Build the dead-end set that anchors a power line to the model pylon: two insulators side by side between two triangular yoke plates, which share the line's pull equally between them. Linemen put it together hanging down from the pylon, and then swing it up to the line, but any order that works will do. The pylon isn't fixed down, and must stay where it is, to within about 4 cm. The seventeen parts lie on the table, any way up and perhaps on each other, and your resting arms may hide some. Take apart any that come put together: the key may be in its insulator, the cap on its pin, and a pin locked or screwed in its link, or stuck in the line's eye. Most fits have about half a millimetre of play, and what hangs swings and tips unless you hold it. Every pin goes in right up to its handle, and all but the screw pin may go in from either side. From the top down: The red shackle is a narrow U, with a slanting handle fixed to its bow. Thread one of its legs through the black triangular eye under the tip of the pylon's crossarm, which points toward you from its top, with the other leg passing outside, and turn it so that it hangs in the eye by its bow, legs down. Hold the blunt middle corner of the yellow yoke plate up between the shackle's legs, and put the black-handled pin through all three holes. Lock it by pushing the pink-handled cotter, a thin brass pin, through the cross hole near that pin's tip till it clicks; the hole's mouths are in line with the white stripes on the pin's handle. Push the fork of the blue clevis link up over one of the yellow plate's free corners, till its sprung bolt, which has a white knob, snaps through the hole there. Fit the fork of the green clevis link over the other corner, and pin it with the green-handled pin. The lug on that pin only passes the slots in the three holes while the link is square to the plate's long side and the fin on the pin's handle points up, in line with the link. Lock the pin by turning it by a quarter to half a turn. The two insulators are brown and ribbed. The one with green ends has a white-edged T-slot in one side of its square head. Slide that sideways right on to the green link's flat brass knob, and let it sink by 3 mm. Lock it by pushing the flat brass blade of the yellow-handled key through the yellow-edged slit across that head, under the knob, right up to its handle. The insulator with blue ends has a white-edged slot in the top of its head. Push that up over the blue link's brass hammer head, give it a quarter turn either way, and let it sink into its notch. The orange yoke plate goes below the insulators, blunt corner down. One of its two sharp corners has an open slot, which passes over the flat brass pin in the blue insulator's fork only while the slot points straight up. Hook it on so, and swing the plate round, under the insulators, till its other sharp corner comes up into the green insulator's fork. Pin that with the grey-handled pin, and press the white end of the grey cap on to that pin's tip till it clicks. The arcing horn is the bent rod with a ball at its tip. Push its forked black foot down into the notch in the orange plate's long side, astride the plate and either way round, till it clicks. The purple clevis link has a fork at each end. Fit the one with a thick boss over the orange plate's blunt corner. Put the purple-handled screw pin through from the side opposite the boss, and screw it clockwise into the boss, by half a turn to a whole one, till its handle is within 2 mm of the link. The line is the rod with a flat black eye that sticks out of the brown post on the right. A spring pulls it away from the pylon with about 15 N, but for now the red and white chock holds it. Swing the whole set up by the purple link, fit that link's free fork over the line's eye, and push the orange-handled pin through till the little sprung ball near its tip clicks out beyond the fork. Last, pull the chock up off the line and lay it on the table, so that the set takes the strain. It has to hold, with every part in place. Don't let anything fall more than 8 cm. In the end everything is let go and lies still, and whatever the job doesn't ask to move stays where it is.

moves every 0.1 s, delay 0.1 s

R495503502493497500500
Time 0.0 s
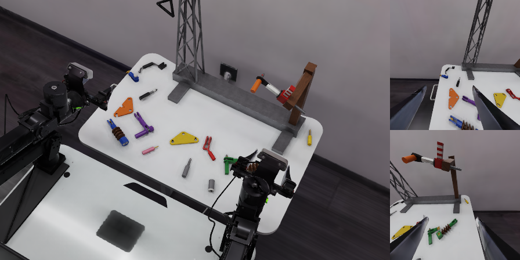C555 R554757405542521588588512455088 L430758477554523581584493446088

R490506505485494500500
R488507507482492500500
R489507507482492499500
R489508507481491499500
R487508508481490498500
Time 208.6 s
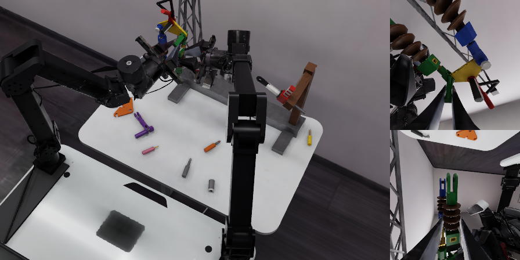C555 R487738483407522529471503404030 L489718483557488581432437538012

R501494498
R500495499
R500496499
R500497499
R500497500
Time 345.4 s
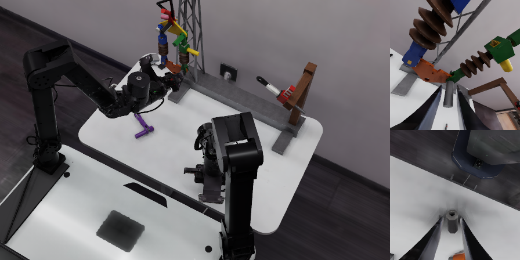C555 R511805415499600500400499510026 L491756483567518571559428463022

R499500500500500500480 L501500499500500500484
R499500500500500501483 L500500500500500500485
R499500500500500501483 L499500500500500500485
R499500500500500500483 L500500500500500500485
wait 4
R500486500
R500473500
R500463499
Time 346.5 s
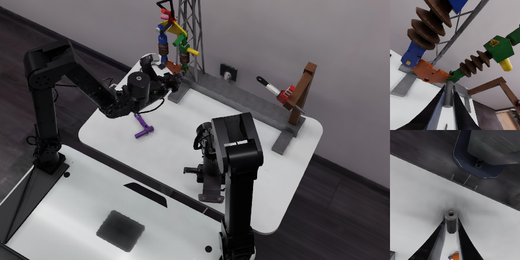C555 R511803415500600500400500509018 L492756483568518571558428462015

R501463497
R498475509501502503490
R495487522503504507490
R493493533504506509490
R493494538505507510490
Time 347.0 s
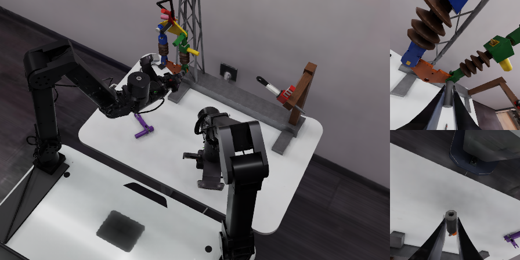C555 R510791421495600503401494512018 L492756483568518571558428462015

R493493540506507510490
R495495525504505507490
R496494526504505507490
R497494531504506508490
R497492540505508509490
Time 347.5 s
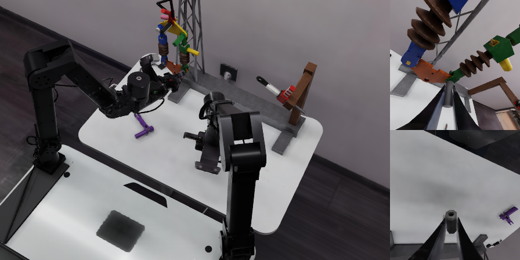C555 R508789437482598511405480522018 L492756483568518571558428462015

R497493529504506507490
R496493529503506508490
R497492533503507509490
R497491539504509511490
R498493528503506508490
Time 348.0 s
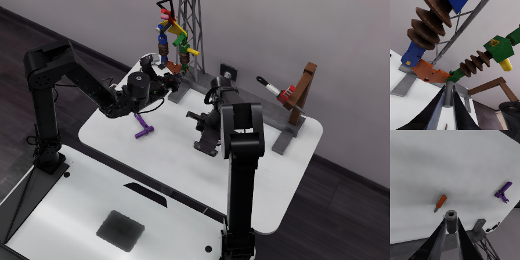C555 R507786452473594518410468530018 L492756483568518571558428462015

R497491529503506509490
R496489533503507511490
R495487539504508512490
R497490526503506509490
R495488526503505510490
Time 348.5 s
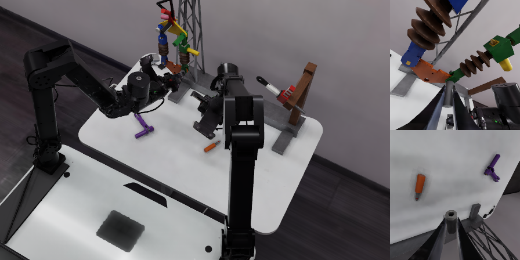C555 R507783468461588527420454538018 L492756483568518571558428462015

R494484531503505512490
R493481537504506514490
R495487523503504509490
R493480527504504512490
R489470539506504517490
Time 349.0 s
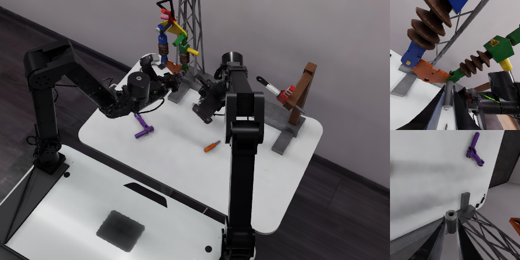C555 R505778480452581533430442542018 L492756483568518571558428462015

R487459546510502522490
R487455543511500522490
R487451536511497521490
R487447531512495521490
R491463518508496514490
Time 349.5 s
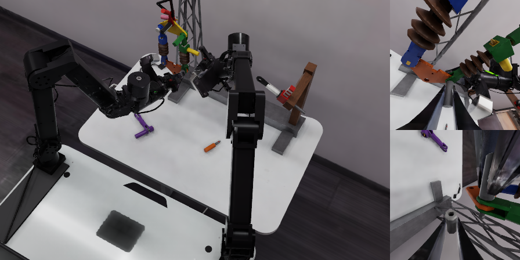C555 R501762498432558544452419533018 L492756483568518571558428462015

R496481507504498507490
R499493501
R499494500
R499494500
R499494500
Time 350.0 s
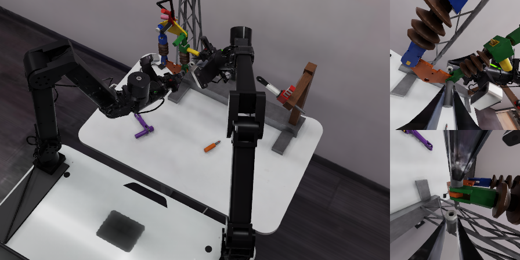C555 R499756501426551545458414529018 L492756483568518571558428462015

R500495501
R500496500
R500497500
R500497500
R500497500
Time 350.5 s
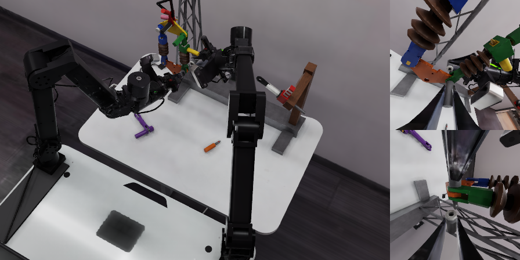C555 R499756502426550545459413528018 L492756483568518571558428462015

R500498500
R500498500
R500498500
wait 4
R498497497501501499490
R495494493503501498490
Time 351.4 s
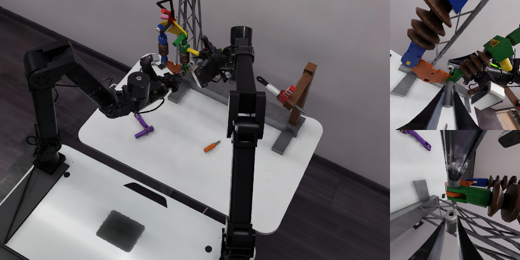C555 R499755501426550545459413528018 L492756483568518571558428462015

R496494496503501498490
R497498500
R501503501
R502505501
R501503501
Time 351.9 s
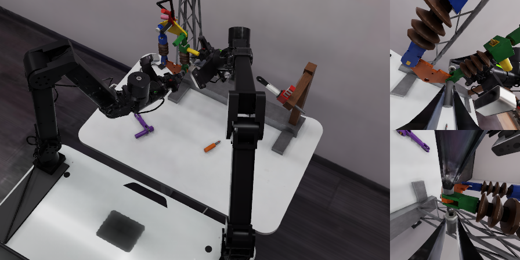C555 R498753499426549546458413525018 L492756483568518571558428462015

R501503501
R501502501
hold
hold
hold
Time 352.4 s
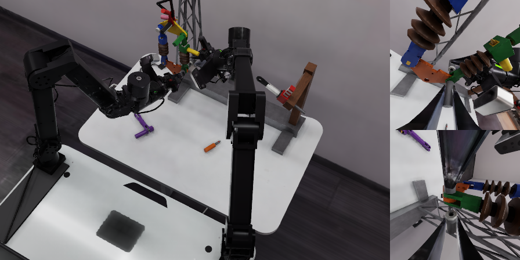C555 R498754500427550547458413526018 L492756483568518571558428462015

R499500500
R498500499
R497500498
R497500497
R498500497
R498499497
R499499498
hold
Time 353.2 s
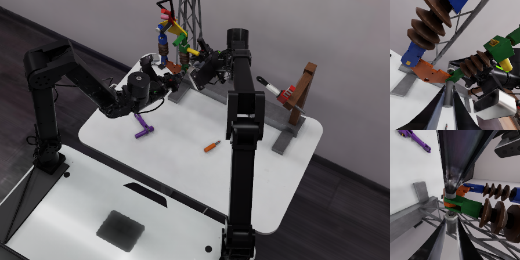C555 R497754498427550547457413526018 L492756483568518571558428462015

hold
hold
R498500497
R497500495
R496500495
R496500495500499501490
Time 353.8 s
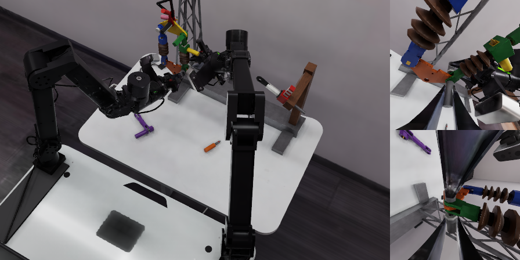C555 R496754497427550547457413526018 L492756483568518571558428462015

R495500494
R495500494
R495500495
R495500496
R496500497
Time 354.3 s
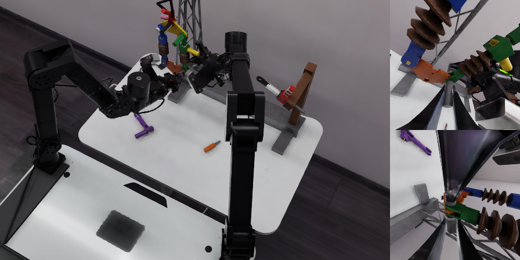C555 R496754496427550548457413525018 L492756483568518571558428462015

R496500497
R496500497
R497500498
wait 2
L500500499500500500515
L500500499500500500515
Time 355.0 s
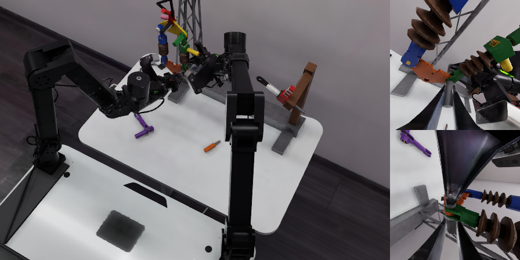C555 R495754495427549547458413525018 L491756483568518571558428462015

L500500499500500500513
hold
hold
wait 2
L487490500
L475480500
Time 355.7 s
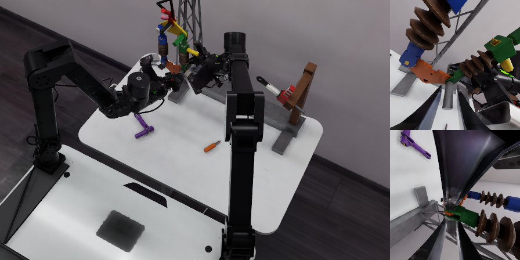C555 R495754495426549546458413525018 L491756483568518571558428462028

L470486507501502505500
L472501511502504511500
L472515514503506518500
L471518515503507521500
L482514509502506515500
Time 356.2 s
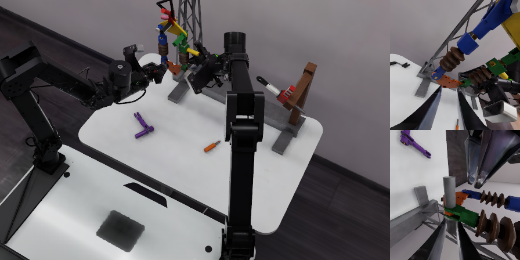C555 R495754495426549546458413525018 L475753489567525570567439458028

L486517508501506515500
L485520512501508518500
L483523519500509521500
L488523519499510521500
L492525521498511521500
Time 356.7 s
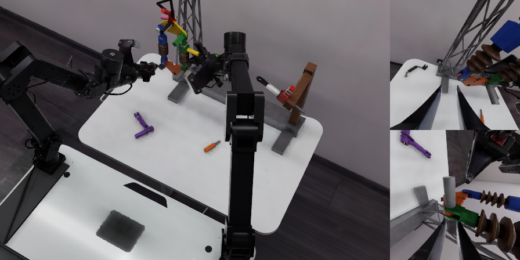C555 R495754495426549546458413525018 L468761497564542564577459451028

L493528523497512521500
L495528526496512520500
L496528526496512519500
L498521517497509513500
L498520518497510512500
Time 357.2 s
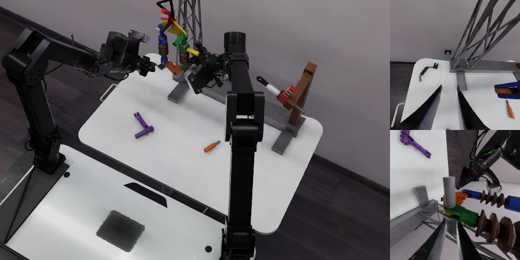C555 R495754495426549546458413525018 L464773509557563553578478441028

L498522523496511512500
L496521522496510511500
L495523520496510511500
L496523522496512512500
L495521521496511511500
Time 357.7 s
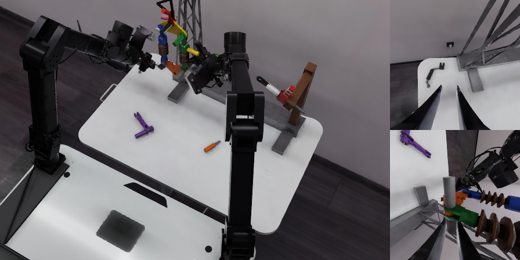C555 R495754495426549546458413525018 L463782521552575542572489431028

L492521520496511511500
L493519519496511510500
L493518517497511508500
L494513509497508506500
L495509506497508505500
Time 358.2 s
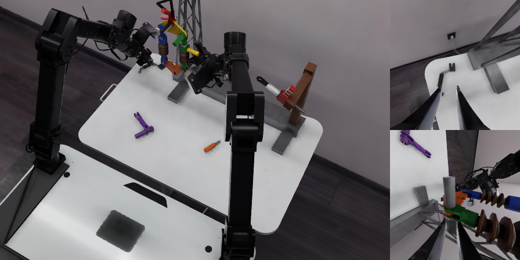C555 R495754495426549546458413525018 L460790530545583533564496423028

L494506507497507504500
L495506506498507503500
L494506504498505503500
L496505503498505502500
L497504503497505502500
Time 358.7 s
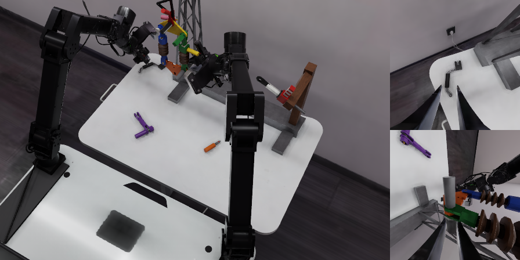C555 R495754495426549546458413525018 L457793535542586529557500418028

L496504503497504502500
L496504502497504502500
L498503500498503501500
L499502498
L500501497
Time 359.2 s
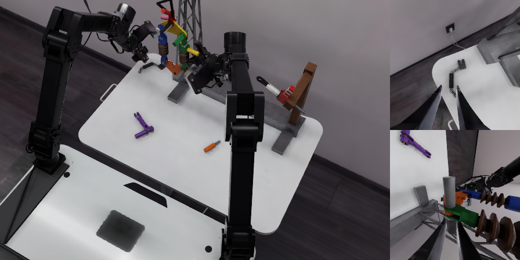C555 R495754495426549546458413525018 L455794537540588526553501415028

L500500498
L500500498
L500501497
L500501498
hold
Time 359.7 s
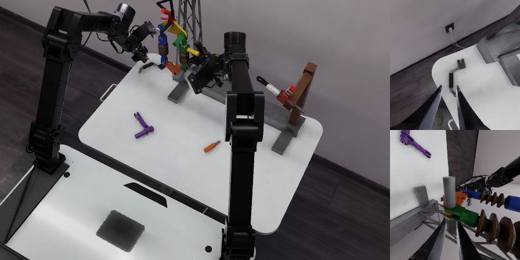C555 R495754495426549546458413525018 L455794537541588525552500415028

hold
hold
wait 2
L502510502
L504518503501501500500
L504518503
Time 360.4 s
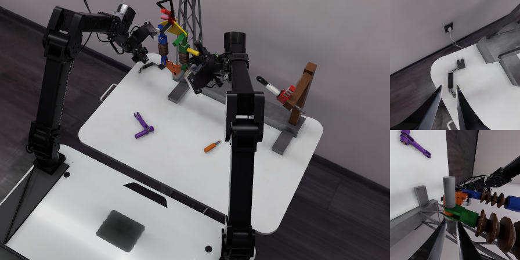C555 R495754495426549546458413525018 L456796537541588524552499415028

L503515503
L504512503
L504512502
L504510502
L504508502
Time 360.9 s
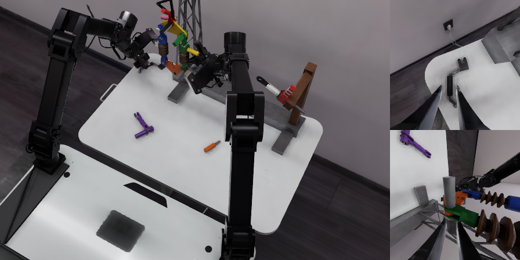C555 R495754495426549546458413525018 L456803537541588524552499414028

L503506502
L503505503
L503506503
L503506502
L502503501
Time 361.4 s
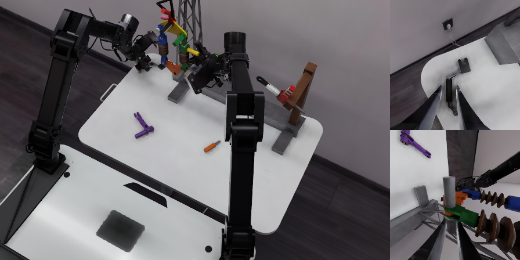C555 R495754495426549546458413525018 L457807538541588524551499414028

L501501502
L501500502
hold
L501500501501499500471
L501500501501499500471
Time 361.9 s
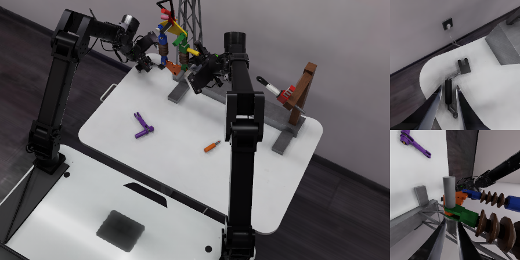C555 R495754495426549546458413525018 L458807538542588524551500414022

L500500500501499500484
L499501500500499501489
L499500500500500501489
L499500500500500501489
hold
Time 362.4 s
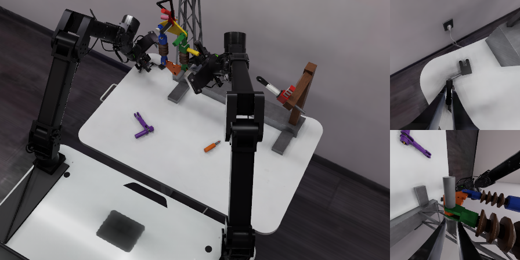C555 R495754495426549546458413525018 L458807538542587525552500414011

hold
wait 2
L496487498
L493474495
L493463494
L493459497
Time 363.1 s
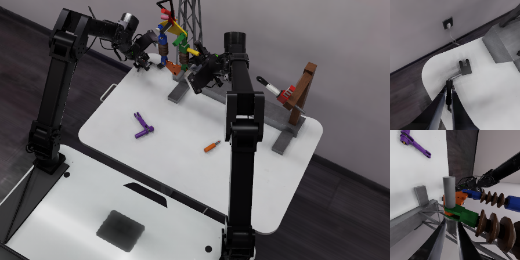C555 R495754495426549546458413525018 L456802537540588524552500415011

L492469484497498498490
L492477471492496496490
L496486476492496496490
L498486475492496495490
L496484471490494495490
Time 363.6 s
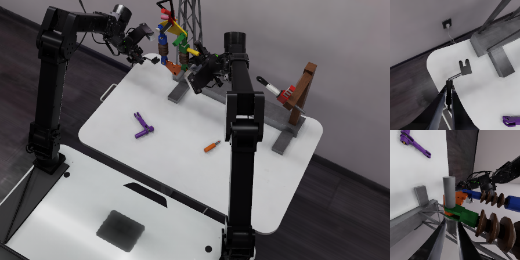C555 R495754495426549546458413525018 L452791529540589521556494417011

L495480464488494495490
L498484475492495495490
L497487474491495495490
L496486469490494495490
L495483463488493495490
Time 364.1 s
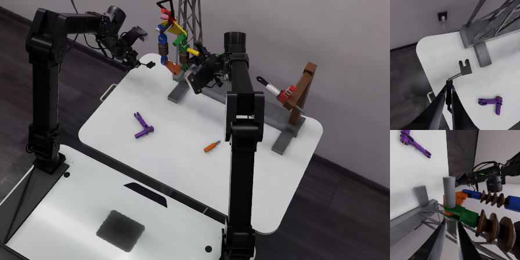C555 R495754495426549546458413525018 L449784514542590511563479426011

L498486473491495495490
L498488472491495496490
L497488467489494496490
L496485462487493495490
L499489474491495495490
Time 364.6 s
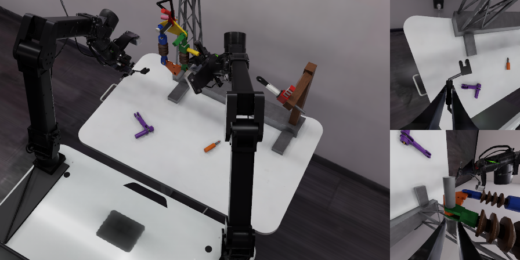C555 R495754495426549546458413525018 L446779501544590503569468435011

L499490473490495496490
L498489468488494496490
L497486461486492496490
L498486460486492495490
L498486460485492495490
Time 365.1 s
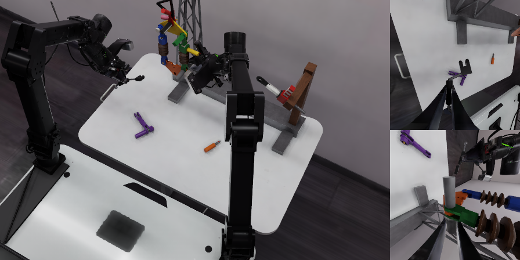C555 R495754495426549546458413525018 L444774487547588493574457449011

L499488463485492496490
L499488462485492496490
L499487461484491496490
L500488466486492496490
L501487466484492496490
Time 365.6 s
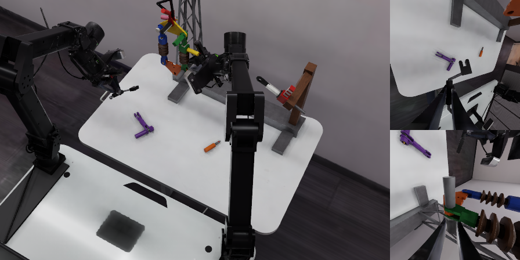C555 R495754495426549546458413525018 L442768470551584482578446469011

L501485464482491496490
L501487470485492497490
L502486470484492497490
L503483467482490497490
L504479464479489497490
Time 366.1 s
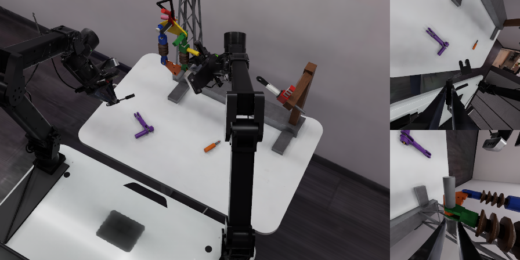C555 R495754495426549546458413525018 L441762457556578472580440491011

L505477466478488497490
L507475471477488497490
L508473473476488497490
L511471479477488497490
L513468484477488497490
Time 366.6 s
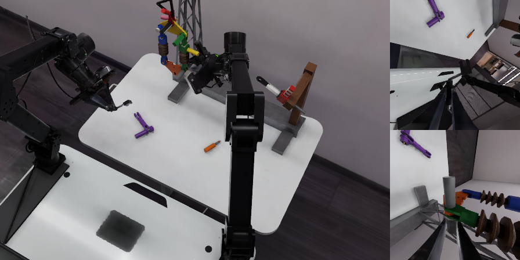C555 R495754495426549546458413525018 L444751443564566460577442527011

L517466491477488497490
L519465496477488497490
L524464506477488497490
L527464513476488498490
L529471520479489498490
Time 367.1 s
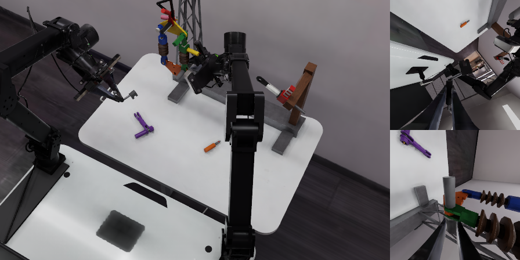C555 R495754495426549546458413525018 L453736445572552454569454556011

L528478523483491498490
L528483526485492498490
L519487517490495497490
L518492519491495497490
L521495524491495498490
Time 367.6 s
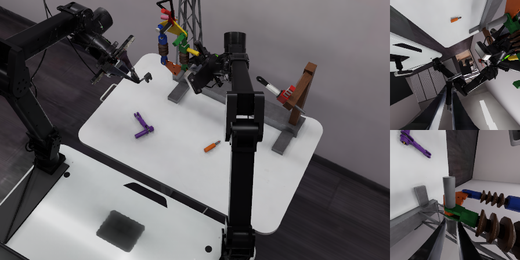C555 R495754495426549546458413525018 L462731455577544454562465571011

L525497531491494497490
L519496521493495497490
L517499521494496497490
L519502526494495498490
L521506530494495498490
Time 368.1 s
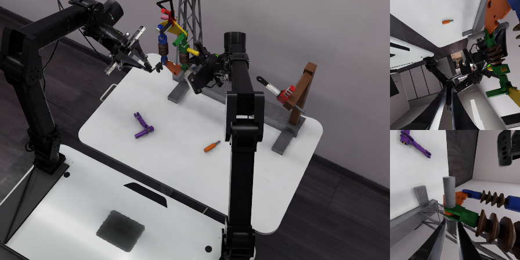C555 R495754495426549546458413525018 L470732467580541457556471577011

L516503522495496498490
L512503518496497497490
L510504516496497497490
L510504515497498497490
L508502512497498498490
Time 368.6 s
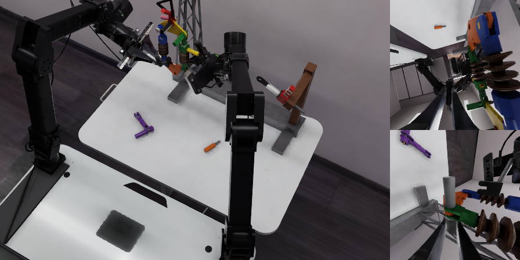C555 R495754495426549546458413525018 L477738478583540460551476582011

L507500510498498497490
L506500508498499497490
L505500507498499498490
L504500506498499498490
L504499506498499498490
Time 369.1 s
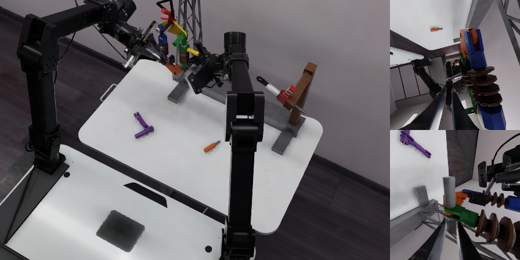C555 R495754495426549546458413525018 L479739481583540462549477584011

L504500507498499498490
L503499505
L502498503
L502496501
L502496500
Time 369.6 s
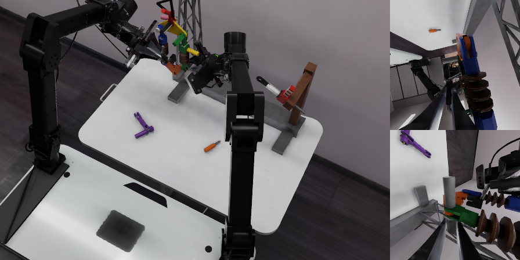C555 R495754495426549546458413525018 L480740483584540463548478585011

L501497500
L501497500
L501497499
L501497499
hold
